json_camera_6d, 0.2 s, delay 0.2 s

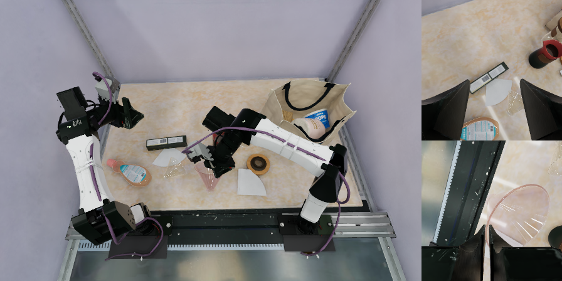R 18 114 772, -48 72 50, -32 -68 66, 5. L -268 -98 794, 52 -46 72, 86 30 -42, 70. Camera 942, -4 -51 -86
{"right": {"position": [0.018, 0.114, 0.772], "rotation": [-0.814, -0.155, -0.560, -0.325, -0.677, 0.660], "gripper": 0.005}, "left": {"position": [-0.268, -0.098, 0.794], "rotation": [0.028, -0.834, -0.551, 0.857, 0.304, -0.417], "gripper": 0.070}}

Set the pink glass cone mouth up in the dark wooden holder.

{"right": {"position": [0.076, 0.045, 0.756], "rotation": [-0.803, -0.043, -0.594, -0.314, -0.818, 0.482], "gripper": 0.000}, "left": {"position": [-0.268, -0.098, 0.794], "rotation": [0.028, -0.835, -0.549, 0.856, 0.303, -0.418], "gripper": 0.070}}
